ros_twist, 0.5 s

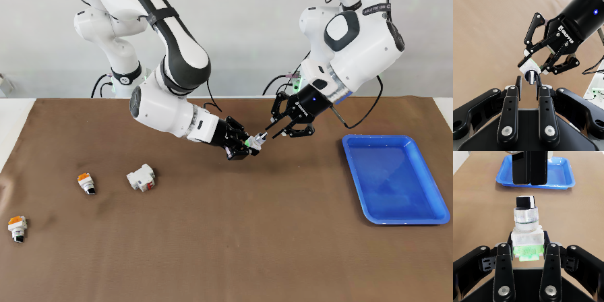R 532 69 194, -6 82 -57, 100 7 0, 38. L 530 118 260, 6 -61 -79, -67 -61 43, 24. Camera 1052 -30 880, -59 3 -80, 3 100 2

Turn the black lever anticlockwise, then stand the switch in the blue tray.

right_twist: {linear: {x: 0.002, y: 0.001, z: 0.000}, angular: {x: 0.01, y: 0.00, z: 0.00}}
right_gripper: {position: 0.000}
left_twist: {linear: {x: -0.003, y: -0.018, z: -0.018}, angular: {x: 0.00, y: -0.02, z: 0.01}}
left_gripper: {position: 0.024}
